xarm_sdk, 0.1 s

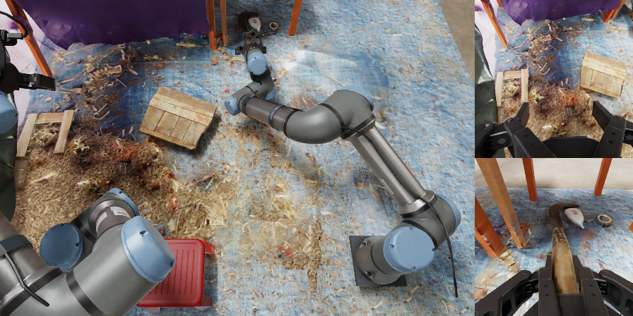R 928 -50 81, 84 7 -53, 9 -100 0, 32. L 370 530 477, 48 -1 -88, -1 -100 1, 88. Camera -152 17 1143, 44 -2 -90, 1 -100 2
right.set_servo_cartesian([927.7, -50.5, 81.1, 179.8, -57.8, 5.1])
right.set_gripper_position(306)
left.set_servo_cartesian([369.6, 529.6, 476.7, 179.6, -28.6, -0.2])
left.set_gripper_position(850)

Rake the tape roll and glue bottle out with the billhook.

right.set_servo_cartesian([926.0, -50.7, 66.9, 179.8, -57.8, 5.1])
right.set_gripper_position(0)
